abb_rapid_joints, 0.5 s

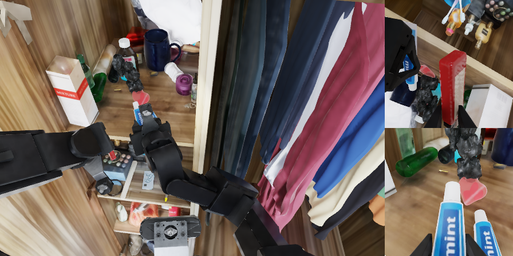R joints -52 -2 56 -115 3 -43 84, 441 80 436, 90 38 -22, 40 -92 1, 28. L joints -2 -170 10 136 24 -2 -6, 344 158 481, 72 -17 -67, -17 90 -40, 14. Camera -70 -10 983, 66 -6 -75, -6 -100 3
T_ROB_R: MoveAbsJ [-52.3,-2.4,56.5,-115.5,2.6,-43.5,83.6], vmax, fine, tool0;
T_ROB_R: g_MoveTo 28.1;
T_ROB_L: MoveAbsJ [-2.1,-170.3,10.3,136.0,23.5,-2.4,-5.6], vmax, fine, tool0;
T_ROB_L: g_MoveTo 14.1;

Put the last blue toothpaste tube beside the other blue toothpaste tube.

T_ROB_R: MoveAbsJ [-54.5,-2.8,57.2,-111.5,-1.3,-46.1,82.6], vmax, fine, tool0;
T_ROB_R: g_MoveTo 18.0;
T_ROB_L: g_MoveTo 0.0;
